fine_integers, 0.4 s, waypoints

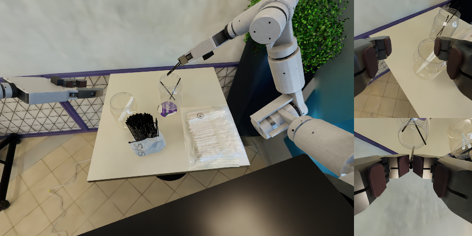R 701 -263 358, 64 32 -70, -44 90 1, 17. L 733 167 283, 51 -62 -59, -78 -63 -1, 100. Base. Head -19 55. Camera 57 -21 820, 57 -19 -80, -32 -95 0
70094,-26327,35754,-5290,22998,2327,1697,73315,16731,28293,22571,-10810,11548,9992,0,0,0,-3275,9645

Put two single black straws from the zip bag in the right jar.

75812,-23805,24188,-5772,24748,1892,1644,73301,16718,28273,22568,-10827,11548,9961,4,-1,-7,-3258,9623
